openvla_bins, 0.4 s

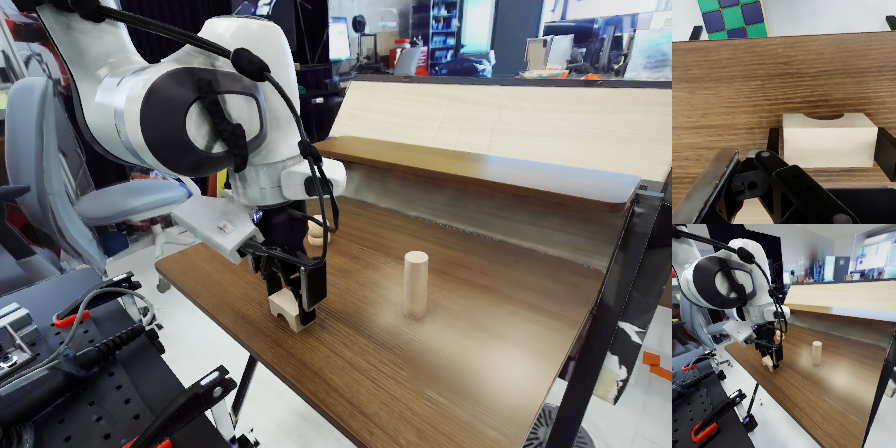R -62 115 499, 7 90 43, -68 -27 68, 69. Camera 334, -7 -90 -43

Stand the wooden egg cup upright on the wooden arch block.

125 108 119 128 128 129 255
